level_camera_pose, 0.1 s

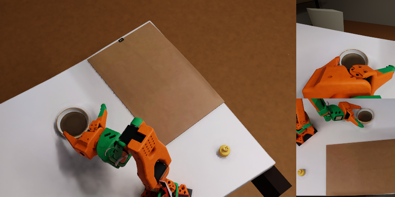R -167 829 341, -77 40 49, 55 4 83, 94. Camera 859, 0 89 45, 100 0 0
R458707335423540549555504583094

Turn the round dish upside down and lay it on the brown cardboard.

R457706335422539549555504584094
